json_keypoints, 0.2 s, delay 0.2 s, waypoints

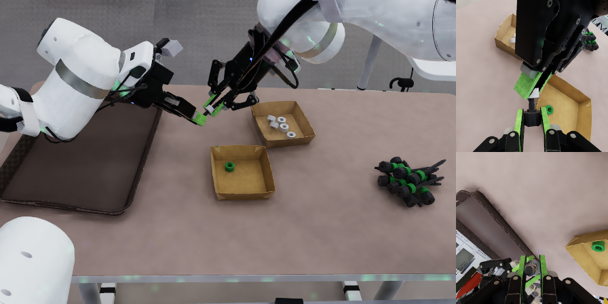R 542 132 110, -13 60 -79, -60 -68 -42, 21. L 516 168 98, 7 -80 -60, -78 -42 47, 25. Camera -256 197 709, 73 -10 -67, -7 -99 8
{"right": {"points": [556.7, 60.1, 204.8, 554.0, 145.9, 118.5, 529.1, 117.8, 101.2]}, "left": {"points": [507.7, 263.9, 170.0, 497.8, 158.8, 108.5, 533.2, 177.8, 87.2]}}

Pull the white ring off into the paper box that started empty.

{"right": {"points": [593.8, 17.7, 225.0, 584.8, 96.1, 134.0, 572.7, 82.4, 125.7]}, "left": {"points": [507.2, 265.3, 169.8, 507.3, 165.6, 102.3, 523.0, 174.0, 92.9]}}
